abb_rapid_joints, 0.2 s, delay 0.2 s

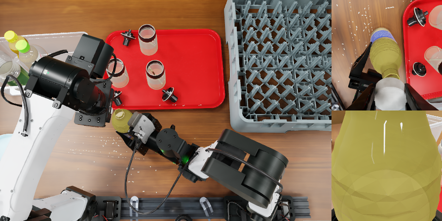R joints 58 111 30 68 1 -1, 236 134 93, 51 83 -23, 85 -52 1, 64. L joints -20 81 89 -90 -1 -104, 231 162 247, 12 -5 -99, 98 -12 13, 29. Camera 18 5 889, 31 1 -95, -1 -100 -2
T_ROB_R: MoveAbsJ [57.8,110.8,30.3,67.7,0.7,-1.3], vmax, fine, tool0;
T_ROB_R: g_MoveTo 63.6;
T_ROB_L: MoveAbsJ [-19.5,81.4,88.6,-89.6,-0.6,-103.7], vmax, fine, tool0;
T_ROB_L: g_MoveTo 29.3;

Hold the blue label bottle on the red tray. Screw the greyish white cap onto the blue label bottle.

T_ROB_R: MoveAbsJ [57.7,109.8,30.4,65.1,0.4,-1.1], vmax, fine, tool0;
T_ROB_R: g_MoveTo 22.6;
T_ROB_L: MoveAbsJ [-28.0,90.5,93.8,-92.2,-0.4,-115.0], vmax, fine, tool0;
T_ROB_L: g_MoveTo 0.0;
